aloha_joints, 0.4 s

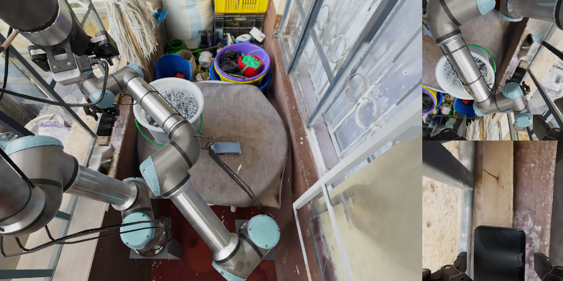R joints 134 -32 25 -85 -86 -138, 517 479 186, -1 9 -100, 5 -100 -9, 87. L joints 19 -107 32 -16 -61 -90, 276 237 718, 47 16 -87, -34 94 0, 87. Camera -135 -47 1064, 52 1 -86, 1 -100 -1
[0.338, -1.864, 0.567, -0.278, -1.057, -1.574, 1.00, 2.339, -0.566, 0.428, -1.491, -1.503, -2.417, 0.99]

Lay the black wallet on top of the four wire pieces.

[0.338, -1.864, 0.567, -0.278, -1.057, -1.574, 1.00, 2.286, -0.840, 0.785, -1.657, -1.394, -2.459, 1.00]
